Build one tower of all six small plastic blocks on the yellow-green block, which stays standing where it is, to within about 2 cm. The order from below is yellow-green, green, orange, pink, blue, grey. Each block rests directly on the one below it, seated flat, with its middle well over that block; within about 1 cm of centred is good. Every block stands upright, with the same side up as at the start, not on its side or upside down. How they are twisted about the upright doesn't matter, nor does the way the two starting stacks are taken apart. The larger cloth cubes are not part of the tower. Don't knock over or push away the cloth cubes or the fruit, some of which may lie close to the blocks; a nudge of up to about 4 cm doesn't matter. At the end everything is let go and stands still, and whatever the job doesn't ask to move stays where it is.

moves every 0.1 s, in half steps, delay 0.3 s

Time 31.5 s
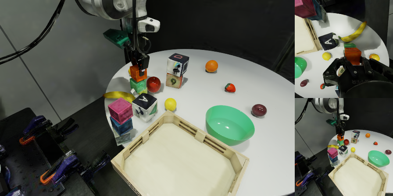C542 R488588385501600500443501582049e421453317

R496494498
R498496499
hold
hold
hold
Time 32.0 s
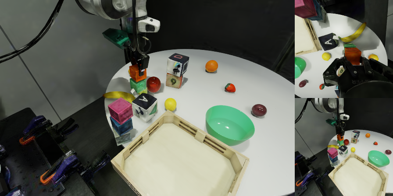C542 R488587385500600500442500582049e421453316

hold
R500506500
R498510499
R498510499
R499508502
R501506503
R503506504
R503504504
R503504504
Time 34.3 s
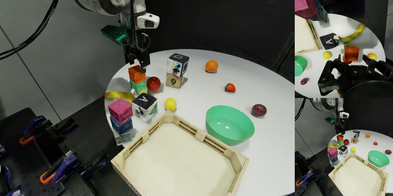C542 R488581383502600502441500580088e418449311

R440464305497474501500
R440472314500474500500
R446482339501476498500
R452490358501480498500
R465498397502484496500
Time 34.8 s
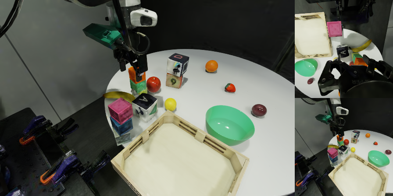C542 R482575351499600500430500571088e407440296

R474504424502486496500
R486502456500490496500
R494498475500494496500
R502492487499496497500
R504490491
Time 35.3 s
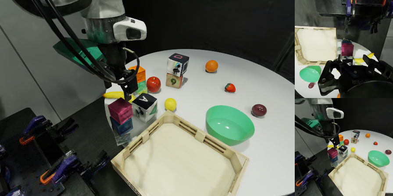C542 R475576331499600501424499565088e398436286

R506490492
R506490492
R505490494
R503494495
R499496497
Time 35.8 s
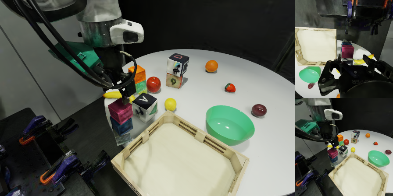C542 R475576331500600501423499564088e397436285

hold
R496500500
R496500500
hold
hold
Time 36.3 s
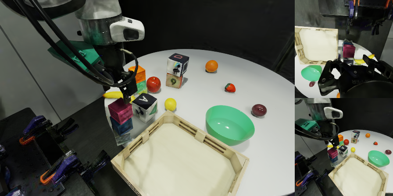C542 R476576330500600501423500564088e397436284

R506514496500506500500
R515526492500514500500
R515550492500514500500
R514572498500512500500
R510582502501510498500
R506582505501510498500
R507562508501508498500
R508540511501508498500
R510524511503508499500
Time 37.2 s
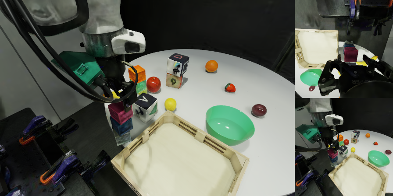C542 R476584327500600500425500566088e401437287

R511514514503508499500
R511512514504508497500
R511512514504508497500
R509512513503506499460
R506512510500504500460
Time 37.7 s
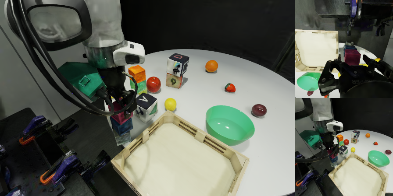C542 R476587327500600499425500566088e405438290

R506508507500502500460
R505504504500502500460
R504480506500500500460
R502458505500500500460
R504432537500500500460
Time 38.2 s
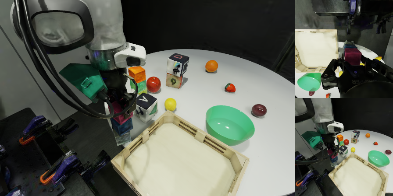C542 R477589328500600500427500568056e407438291

R505410569499500502460
R510398609499498502460
R514398633
R518412648
R523428653
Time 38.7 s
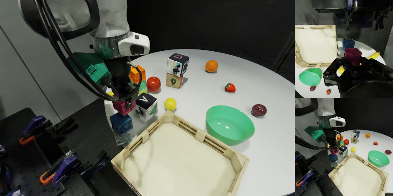C542 R480581338501600502428500569049e405438292

R529454653494500504490
R534476651494500504490
R535508632493500506490
R535530612493500506490
R529546569492500503490
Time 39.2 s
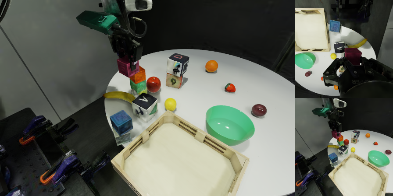C542 R482567369502600503427499568049e407440298

R525550536492500503490
R518532509493500501490
R517512497
R515494492
R512486488
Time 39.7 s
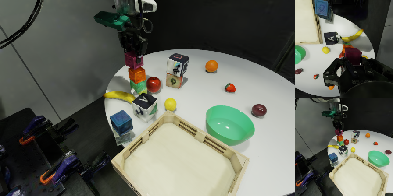C542 R485575385500600502427499568049e415447310

R510486487
R510488485
R508490484
R505490485
R502492486
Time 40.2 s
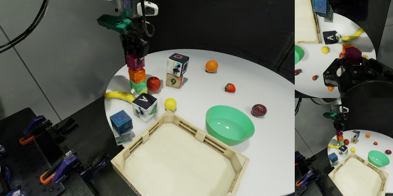C542 R486575386500600502427499569049e417448311

R499492488
R497492492
R495494496
R496498498
hold
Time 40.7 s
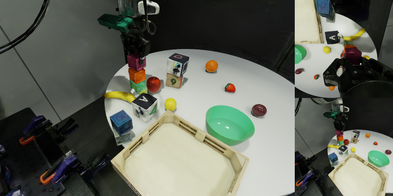C542 R487574385501600500427501568049e417448311

R498504499
R498504499
R498504499
R498504499
R498504499
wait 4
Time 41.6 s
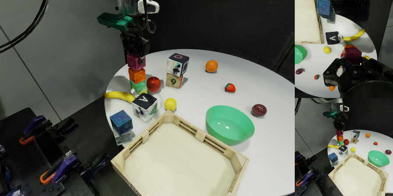C542 R487574384501600500427501568049e416447311

hold
R500506500
R501510498
R501510498
R502508501
R503506504
R505504504
R505504504
R503504504
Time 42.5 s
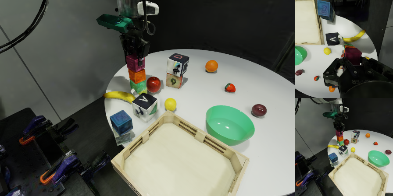C542 R487575383500600499427501568049e416447311

R504508502
R502510501
R502510501500500500539
R502506501499500502539
R502504501499500502539
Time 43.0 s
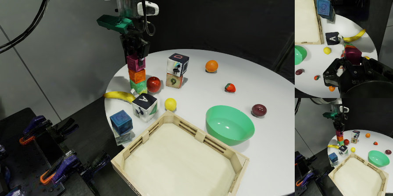C542 R487575383501600500427501568049e416447311

R501502503500500500531
R501480503500500500522
R501460503500500500514
R498434486500500500505
R492412470499502502500
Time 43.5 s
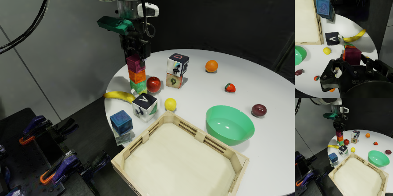C542 R487576383501600500427501568083e416447310

R477420418498506504500
R463438376498508504500
R450476339498510504500
R439504321498508504500
R437530320501508503500
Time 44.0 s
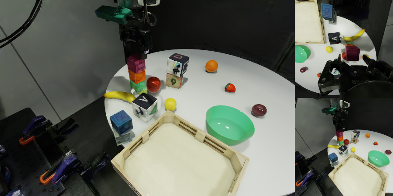C542 R488566378502600501429501571088e412444305

R438546327502508501500
R442562342503506499500
R447570355503506499500
R457572385
R466572409
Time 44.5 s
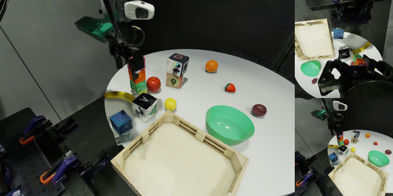C542 R480573347500600499435501576088e404438293

R478560443504500497500
R489552468
R496534485
R503518493
R506508496
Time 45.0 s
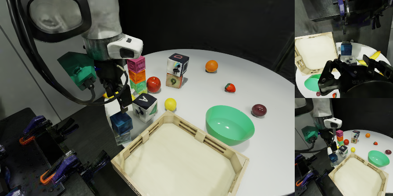C542 R474587330501600500438501578088e404438290

R506502496
R506500496
R506500496
R505500498
hold
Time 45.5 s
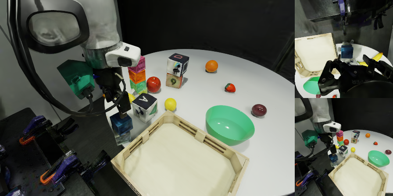C542 R473589330501600500438501578088e406438291

hold
R500500504
R500500504
R500500504
R500500504
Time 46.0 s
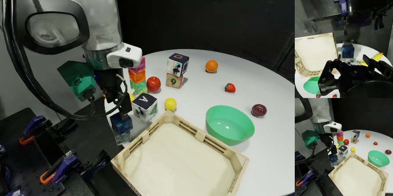C542 R474589329501600500437500578088e406438291

hold
hold
hold
hold
hold
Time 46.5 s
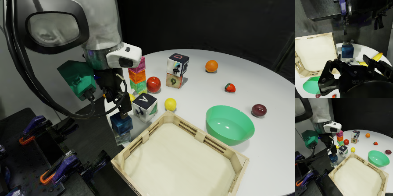C542 R474589330501600501437500578088e407438292

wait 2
R506510492
R517522484
R517544484
R513566486
R504572491
R500570491
R500548496
R502526501
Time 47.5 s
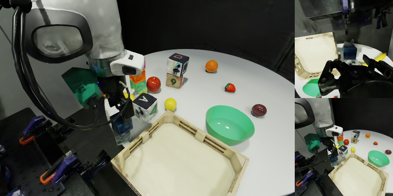C542 R475596328501600501438500578088e411440295

R503510504
R503500504
R502496501
R502498501
R500498500502498501460
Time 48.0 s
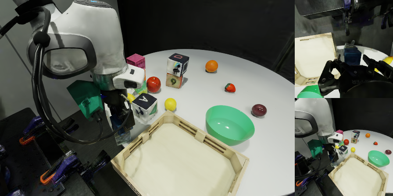C542 R475602327501600500438501578088e417444299

R500498500502500501460
R500498500500500500460
R500498500500500500460
R500478500500500500460
R499458502500500500460
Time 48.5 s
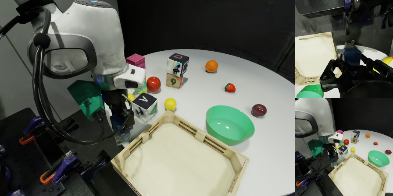C542 R476602327501600501437500578066e417443299

R500416513499500502460
R500380524499500502460
R502350547497500501460
R504336566
R503340588
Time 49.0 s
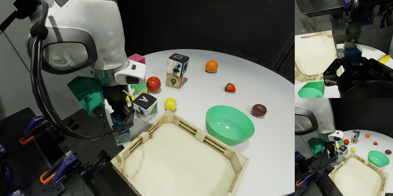C542 R477596329501600501436499577049e412441296

R504352599
R509370611495504502490
R515384618493506501490
R520402627493506501490
R525414634492506503490
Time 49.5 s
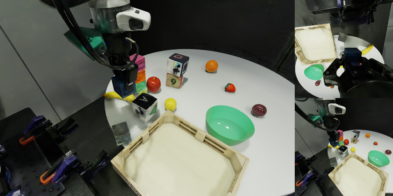C542 R480568347501600503435498576049e400437289

R530446638492506503490
R533474640492506503490
R531522617489506504490
R527556592489506504490
R520570556489506504490
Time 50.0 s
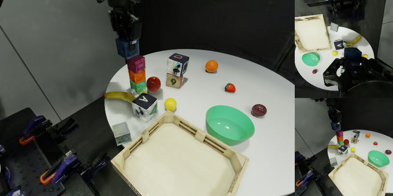C542 R484550372502600505435498576049e402438294

R517568530490506502490
R513544515494506499490
R510522507495506497490
R506506505495506496490
R505498503495506496490
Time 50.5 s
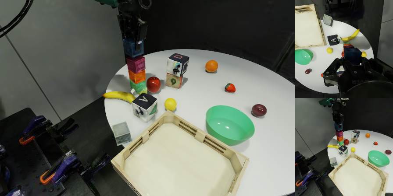C542 R486560383499600502435498576049e410443304

R505498503495506496490
R504500502495506496490
R503502499496504498490
hold
R504502497
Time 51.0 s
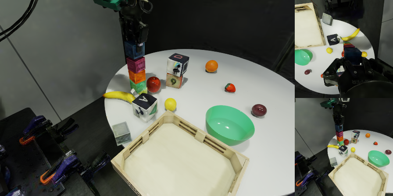C542 R487560384500600502436499577049e412444306

R504502497
hold
hold
hold
hold
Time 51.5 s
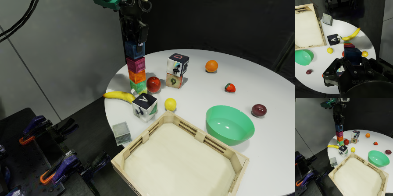C542 R487561384501600501437500578049e412444306

hold
R499504497
R501510498
R500508500
R500506500
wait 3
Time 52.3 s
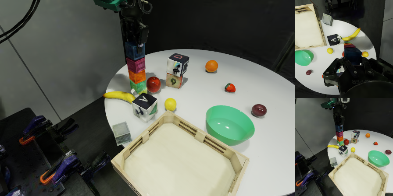C542 R487562384500600500437500578049e412444307

hold
R500504500
R500508500
R500508500500500500539
R502506501501500498539
R502504501501500498539
R502502501501500498531
R502482501501500498522
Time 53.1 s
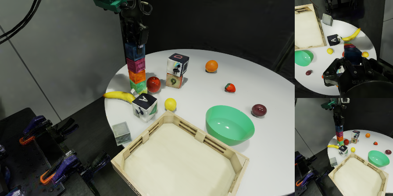C542 R487562384500600500437500578057e412444307

R502462501501500498514
R499434493501494498505
R492410479500488500500
R481424442500468500500
R474446410500448500500
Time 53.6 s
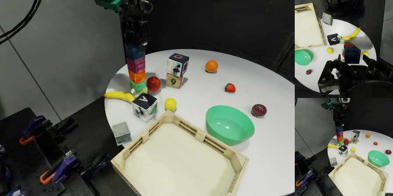C542 R488560385501600500437500578088e411444306

R464498375500428500500
R457542349499416502500
R453576343500412500500
R451594346503412499500
R451602355504414497500
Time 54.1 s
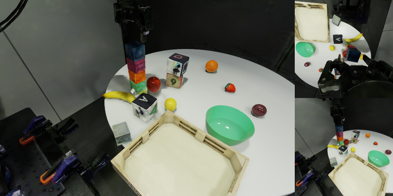C542 R486553372500600499417500555088e407440299

R452606362505416498500
R455610370506418496500
R459612377506422496500
R463614387506428496500
R467616398505434498500
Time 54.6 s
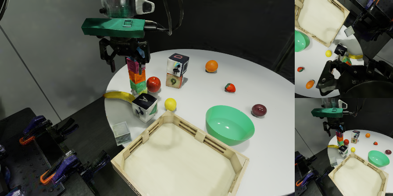C542 R481573347498600498400498505088e405438293

R475610422504448497500
R480604440504460497500
R489584462505474498500
R493568477505482498500
R497540488505490498500
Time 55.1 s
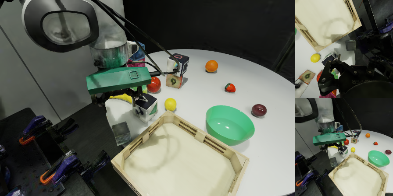C542 R476594330499600499405499467088e410440295

R498520495504494497500
R499506497
hold
hold
hold
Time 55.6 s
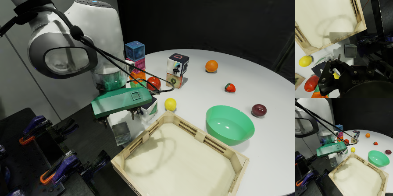C542 R475603327499600499408498461088e417444299

hold
R495500496
R495500496
R495498497
R496498498
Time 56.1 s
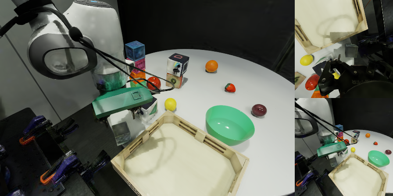C542 R475602327500600500408500460088e417444299

hold
R500496500
R500496500
R500496500
R503510495500502500500
R508524488500504500500
R506546487
R504570491
R501580494
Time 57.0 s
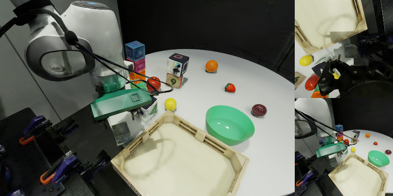C542 R475603326500600501408501461088e418444299

R497582496
R502562501
R507542503
R513526506
R514516507
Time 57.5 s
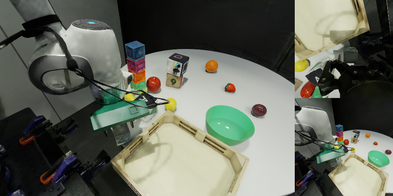C542 R474612324501600501408501462088e424448302

R513514506
R511514505
R507514503499500502460
R505512503499500502460
R502508501499500502460
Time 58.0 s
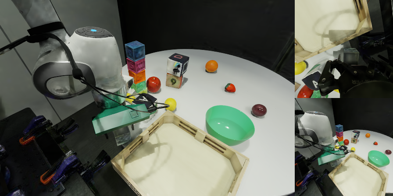C542 R475614324501600501408501462088e427450303

R500504500499500502460
R498478499500500500460
R498454499500500500460
R497410501500500500460
R495368497499500502460
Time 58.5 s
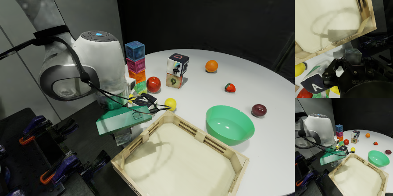C542 R475616325500600500408500462050e427450303

R490328498499500502460
R484302497
R478294509
R473298520
R476314546
